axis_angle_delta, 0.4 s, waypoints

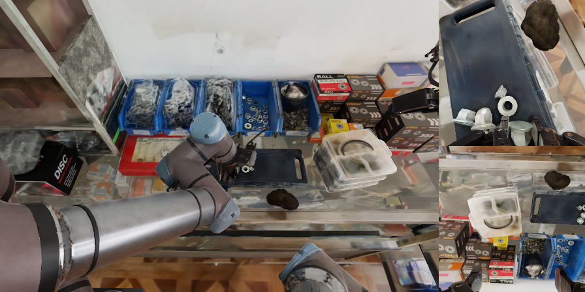R 372 -366 433, 49 -1 -87, -1 100 -2, 87. L 426 -48 64, 12 -28 -95, -92 32 -21, 32. Camera 79 3 765, 54 1 -84, 1 -100 -1

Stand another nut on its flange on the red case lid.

left position: -0.1 0.1 2.9; rotation: 0.73 0.68 -0.01 0.8; gripper: 0.0
